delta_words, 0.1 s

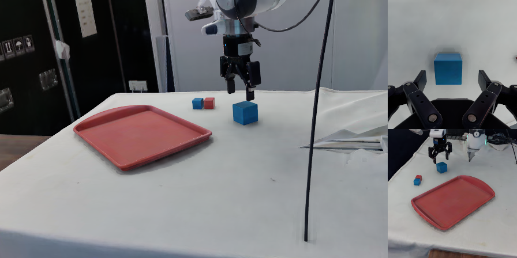R 98 310 962, 0 100 0, -48 0 88, 84. Camera 382, -4 38 93, 100 10 0

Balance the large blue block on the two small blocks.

R right 2 down 6 near 1 tipaway 0 open 1
